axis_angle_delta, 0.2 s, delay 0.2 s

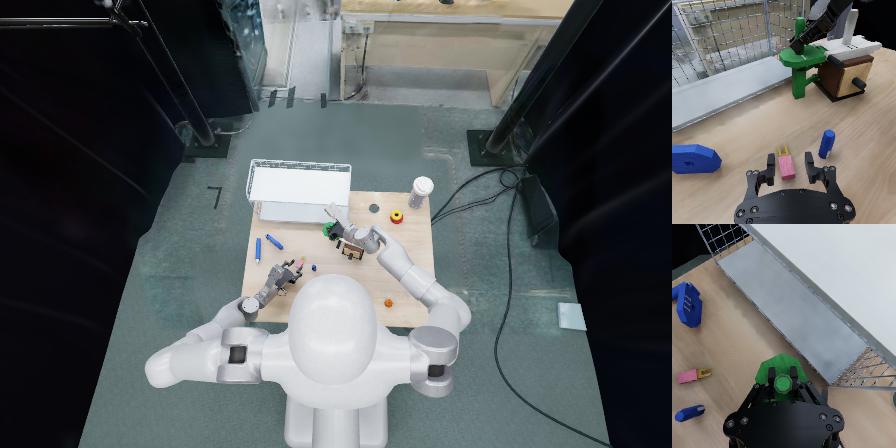R 499 38 128, 47 53 -71, 76 -66 2, 17. L 352 180 59, 76 -54 -37, -58 -81 0, 37. Camera -17 -4 1415, 38 2 -92, 3 -100 -1

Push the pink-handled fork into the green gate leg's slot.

right position: 0.0 0.0 0.0; gripper: 0.0
left position: -2.7 1.5 -2.6; rotation: 0.04 0.13 0.99 9.1; gripper: 3.6
